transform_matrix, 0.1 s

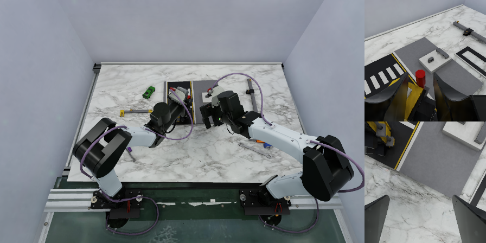R 332 -102 109, 67 33 -66, 48 -88 5, 85. L 392 7 168, 82 -57 3, -57 -82 0, 32. Camera -108 40 840, 49 -1 -87, -1 -100 0
right matrix: 0.562 0.478 0.675 0.332 0.348 -0.877 0.331 -0.102 0.750 0.049 -0.660 0.109; gripper: 0.085
left matrix: -0.021 -0.573 0.819 0.392 0.019 -0.819 -0.573 0.007 1.000 0.003 0.028 0.168; gripper: 0.032

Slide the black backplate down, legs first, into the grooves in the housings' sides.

right matrix: 0.819 0.364 0.443 0.346 0.330 -0.931 0.155 -0.153 0.469 0.019 -0.883 0.106; gripper: 0.086
left matrix: -0.014 -0.573 0.819 0.391 0.015 -0.819 -0.573 0.008 1.000 0.004 0.020 0.180; gripper: 0.033
